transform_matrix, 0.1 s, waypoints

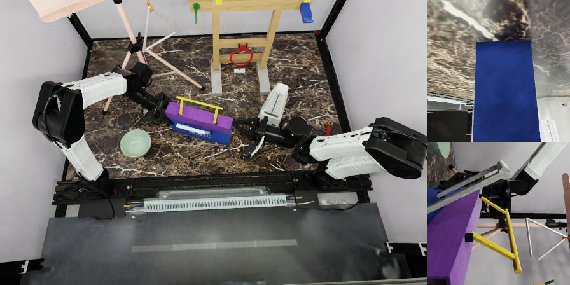R 157 -85 192, 33 94 5, -3 -4 100, 0. L 253 144 82, -26 -69 -67, 94 -35 0, 41. Camera -189 -3 878, 38 -1 -92, -4 -100 -1
right matrix: -0.943 -0.028 0.331 0.157 0.332 -0.043 0.942 -0.085 -0.012 0.999 0.050 0.192; gripper: 0.000
left matrix: 0.239 0.936 -0.257 0.253 0.630 -0.351 -0.693 0.144 -0.739 0.004 -0.674 0.082; gripper: 0.041

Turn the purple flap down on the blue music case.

right matrix: -0.933 0.123 0.338 0.155 0.337 -0.027 0.941 -0.075 0.125 0.992 -0.016 0.206; gripper: 0.006
left matrix: 0.246 0.937 -0.247 0.254 0.627 -0.348 -0.697 0.144 -0.739 0.016 -0.673 0.081; gripper: 0.000
